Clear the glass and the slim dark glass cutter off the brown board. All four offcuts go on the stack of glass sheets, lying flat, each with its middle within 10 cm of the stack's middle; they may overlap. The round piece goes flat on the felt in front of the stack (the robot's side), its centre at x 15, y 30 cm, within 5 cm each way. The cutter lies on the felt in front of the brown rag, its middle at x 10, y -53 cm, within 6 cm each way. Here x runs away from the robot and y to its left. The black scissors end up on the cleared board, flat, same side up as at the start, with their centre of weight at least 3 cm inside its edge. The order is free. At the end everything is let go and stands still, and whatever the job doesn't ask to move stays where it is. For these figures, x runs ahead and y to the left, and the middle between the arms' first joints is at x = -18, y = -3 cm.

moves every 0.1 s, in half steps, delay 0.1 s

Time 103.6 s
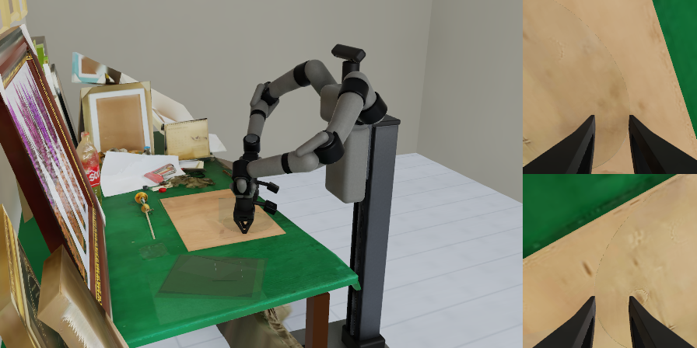C519 R489697703498599486492486401026e507602786 L486696665501599517493517402027e550609627

R524452415490486503500 L538466477508494501500
R537458384489480502500 L563480444507486498500
R544466371489478502500 L574492431507484498500
R546474366489478502500 L577496428507482498500
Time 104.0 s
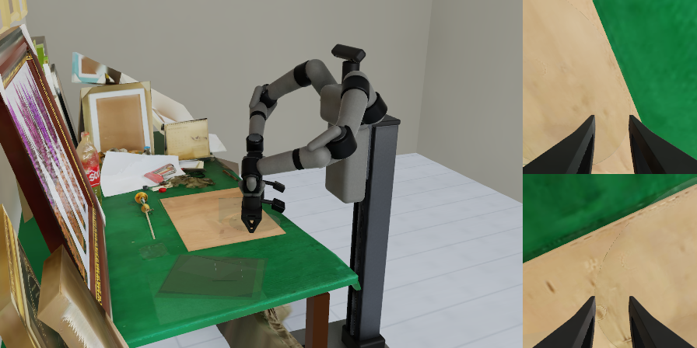C519 R495694692501599486500486401026e504604780 L493692654498599517500517401027e558603621

R548476366490478503500 L574498429507482498500
R552476368489478500500 L576500430509482499500
R552474366489478500500e494548411 L574498431509484499500
R552474368489480500500e500548406 L574498431507484498500
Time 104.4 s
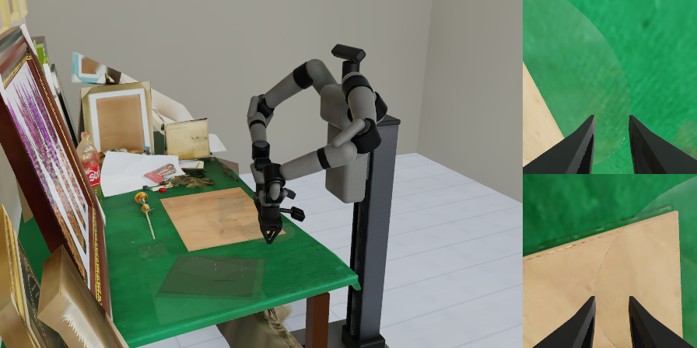C519 R504694672502599486514486402026e501612764 L507692634496598517514517403027e573596614

R555476369489480500500 L569498431506482500500
R555474369489478500500 L569498433508482501500
R556472367489478500500 L569500433508482501500
R559470366488478498500 L565500430506482500500
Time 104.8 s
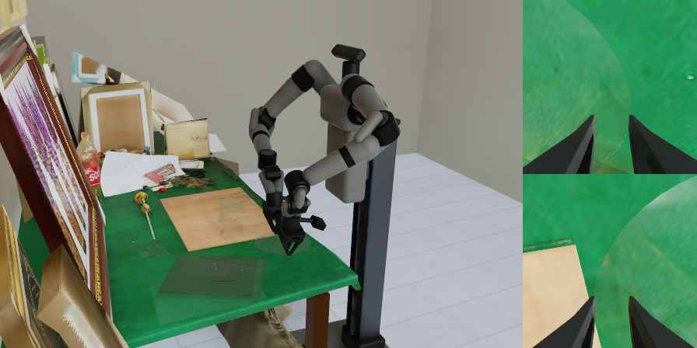C519 R513694653504599487527487405026e502619746 L522692615494598517527518405027e585590612

R561468365488480498500 L564500429506482500500
R557474378488482498500 L554506443508484501500
R554480392489484496500 L543514456508486503500
R538490424489490496500 L518524485508492503500
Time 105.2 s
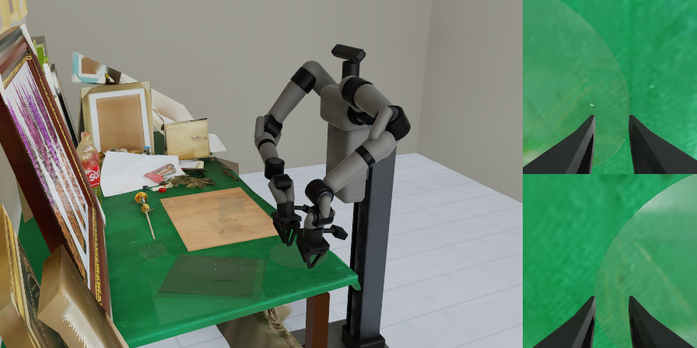C519 R522696632506599488540487409026e508622727 L537694597492598516540518410027e591588612

R528496446489496496500 L502528507508498503500
R515496469491498497500 L489522519506502502500
R512496479492500497500 L486514522506502502500
R509488482492500497520 L488504517503500503520
